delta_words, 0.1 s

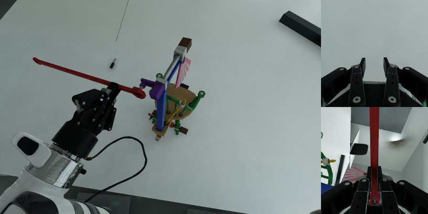R -107 349 223, 45 0 89, -19 -98 10, 11. L -578 446 354, 0 100 0, 100 0 -9, 39. Camera 756, 1 89 45, 100 -1 0

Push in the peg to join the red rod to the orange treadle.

R right 1 up 1 away 4 tipaway 0 close 11 L right 0 close 1
